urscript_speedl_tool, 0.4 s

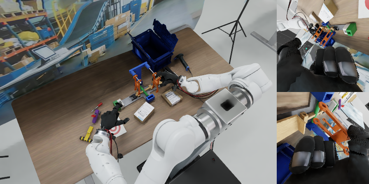R 119 1057 728, -84 1 -55, 55 -1 -84, 45, tips -23 -112 193, -19 -176 194, -19 -128 102, 4 -122 105, 16 -120 95. L -85 971 462, 84 33 43, -43 -8 90, 67, tips -39 94 196, -38 181 201, -21 118 118, -1 114 120, 10 115 110. Camera 1187, 0 85 53, 100 0 0

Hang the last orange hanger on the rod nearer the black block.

speedl(in_tool([0.000, -0.029, 0.001, 0.00, 0.00, 0.00]), a=5) # right
rq_move(173) # right
set_thumb([0.000, 0.000, 0.000]) # right
set_index([0.000, 0.000, 0.000]) # right
set_middle([0.000, 0.000, 0.000]) # right
set_ring([0.000, 0.000, 0.000]) # right
set_little([0.000, 0.000, 0.000]) # right
speedl(in_tool([0.000, 0.000, 0.000, 0.00, 0.00, 0.00]), a=5) # left
rq_move(66) # left
set_thumb([0.000, 0.000, 0.000]) # left
set_index([0.000, 0.000, 0.000]) # left
set_middle([0.000, 0.000, 0.000]) # left
set_ring([0.000, 0.000, 0.000]) # left
set_little([0.000, 0.000, 0.000]) # left
